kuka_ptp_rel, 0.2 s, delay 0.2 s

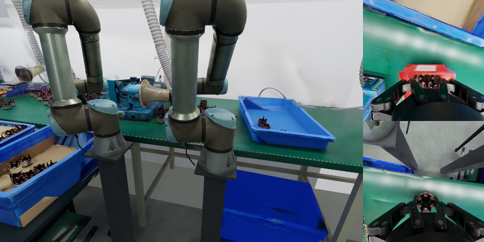R joints 104 -102 150 -139 -91 7, 229 -58 28, 0 0 -100, -13 99 0, 50. L joints 129 -81 142 -171 -99 23, 286 596 38, 36 10 -93, -25 97 0, 55. Camera -747 -286 519, 89 22 -40, 24 -97 0

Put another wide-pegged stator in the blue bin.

R: PTP_REL {A1 0.02, A2 -3.99, A3 -2.60, A4 6.46, A5 -0.01, A6 0.02}
R: GRIP(36.4)
L: PTP_REL {A1 -0.56, A2 -4.41, A3 -4.66, A4 8.84, A5 0.10, A6 -0.58}
L: GRIP(61.8)
